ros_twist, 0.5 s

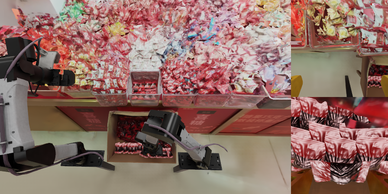R 58 -66 -163, -18 0 -98, -3 -100 1, 63. L 276 343 328, 51 2 -86, -1 -100 -2, 94. Camera -92 -38 835, 49 2 -87, 2 -100 -1

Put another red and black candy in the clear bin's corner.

right_twist: {linear: {x: 0.000, y: -0.002, z: 0.000}, angular: {x: 0.00, y: 0.00, z: 0.00}}
right_gripper: {position: 0.064}
left_twist: {linear: {x: 0.000, y: 0.000, z: 0.000}, angular: {x: 0.00, y: 0.00, z: 0.00}}
left_gripper: {position: 0.094}
